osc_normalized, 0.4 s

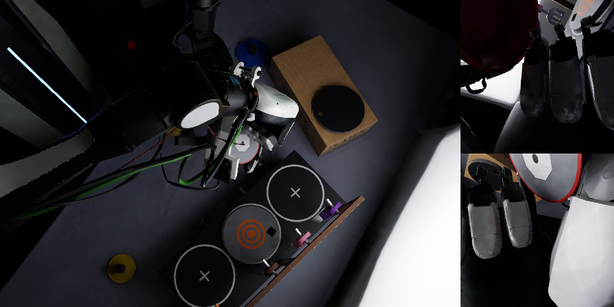R 440 88 210, -45 -17 -88, -39 -85 36, 70, tips 42 118 71, 45 22 78, 22 74 7, 36 73 -8, 46 74 -26. L 427 84 203, 59 -26 76, 75 -17 -64, 83, tips 44 -122 68, 43 -12 73, 24 -71 8, 36 -69 -6, 50 -67 -21. Camera 542 -80 833, -16 23 -96, 82 58 0

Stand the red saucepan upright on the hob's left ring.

[0.007, -0.005, -0.001, -0.005, -0.006, 0.002, 0.45, 0.000, 0.000, 0.000, 0.000, 0.000, 0.000, 0.000, 0.000, 0.000, 0.000, 0.000, 0.000, 0.000, 0.000, 0.000, -0.001, 0.002, 0.006, -0.003, -0.014, 0.000, 0.47, 0.007, 0.044, 0.000, 0.010, -0.045, -0.002, 0.000, 0.000, 0.000, 0.000, 0.000, 0.000, 0.000, 0.000, 0.000]
